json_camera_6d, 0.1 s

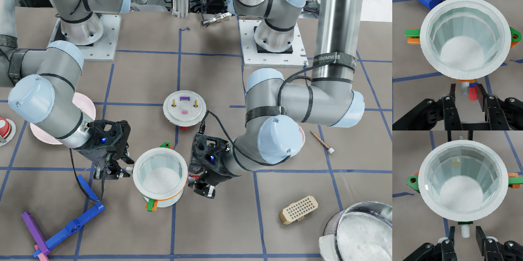R -180 97 736, 36 52 77, -16 85 -50, 34. L -4 124 731, -49 37 79, 13 -86 49, 34. Camera 801, 5 -50 -86
{"right": {"position": [-0.180, 0.097, 0.736], "rotation": [0.917, -0.054, -0.396, -0.164, 0.853, -0.496], "gripper": 0.034}, "left": {"position": [-0.004, 0.124, 0.731], "rotation": [-0.859, -0.348, -0.376, 0.134, -0.861, 0.491], "gripper": 0.034}}

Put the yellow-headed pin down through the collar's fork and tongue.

{"right": {"position": [-0.182, 0.094, 0.732], "rotation": [0.917, -0.054, -0.396, -0.164, 0.852, -0.497], "gripper": 0.034}, "left": {"position": [-0.001, 0.122, 0.726], "rotation": [-0.859, -0.348, -0.376, 0.134, -0.861, 0.491], "gripper": 0.034}}
